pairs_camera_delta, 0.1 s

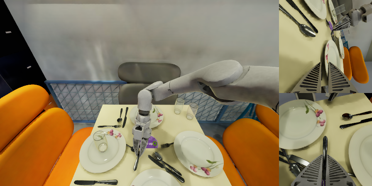R -3 338 627, -11 97 21, -96 -15 23, 8. L -102 494 411, 71 2 71, 47 -76 -45, 20. Base. Camera 692, 0 -82 -58

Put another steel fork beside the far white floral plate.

R: position x=+1 y=-8 z=-2 rotation rx=+0.3 ry=+0.0 rz=+0.0 grip=-4 | L: grip=-1 | base forward=+0 left=+0 turn_left=+0.0
